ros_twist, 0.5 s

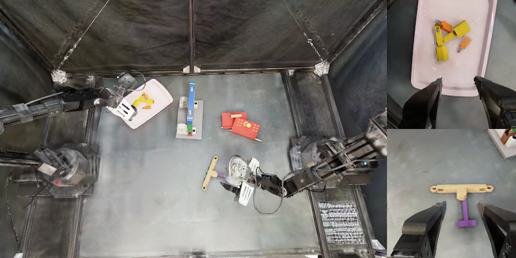R -52 -100 72, 30 67 -68, 91 -41 -1, 45. L 223 253 66, 26 -27 -93, -66 -75 3, 49. Camera -171 24 869, 35 -2 -94, -4 -100 1

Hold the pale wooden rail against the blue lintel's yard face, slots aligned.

right_twist: {linear: {x: 0.000, y: 0.000, z: 0.000}, angular: {x: 0.00, y: 0.00, z: 0.00}}
right_gripper: {position: 0.043}
left_twist: {linear: {x: 0.000, y: -0.001, z: 0.001}, angular: {x: -0.01, y: -0.01, z: 0.00}}
left_gripper: {position: 0.050}
